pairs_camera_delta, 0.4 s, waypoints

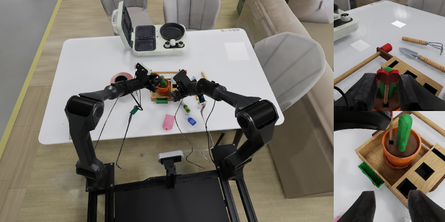R 46 -98 936, -50 -2 87, 68 -63 38, 33. L -50 -167 959, 70 -33 63, 66 64 -40, 22. Camera 885, -1 -50 -87

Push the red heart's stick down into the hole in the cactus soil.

R: position x=+0 y=+0 z=+0 rotation rx=+0.1 ry=+0.0 rz=+0.1 grip=+1 | L: position x=+1 y=+3 z=+4 rotation rx=-0.1 ry=+0.2 rz=+0.1 grip=-7
